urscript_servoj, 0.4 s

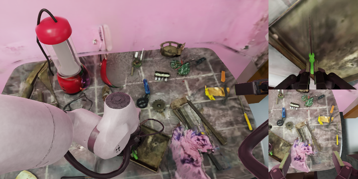R joints -2 -62 -7 -160 -3 126 -5, 351 -382 388, 46 1 -89, 2 -100 0, 91. L joints -28 22 -19 -135 -9 152 -64, 308 -59 20, -19 -9 -98, 46 -89 -1, 11. Camera 110 -43 850, 50 -5 -86, -11 -99 0
servoj([-0.0392, -1.0791, -0.1263, -2.7934, -0.0503, 2.1939, -0.0957]) # right
rq_move(0) # right
servoj([-0.4947, 0.3857, -0.3338, -2.3514, -0.1591, 2.6444, -1.1160]) # left
rq_move(225) # left

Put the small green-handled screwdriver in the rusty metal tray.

servoj([-0.4980, 0.3928, -0.3323, -2.3482, -0.1579, 2.6592, -1.1210]) # left
rq_move(255) # left
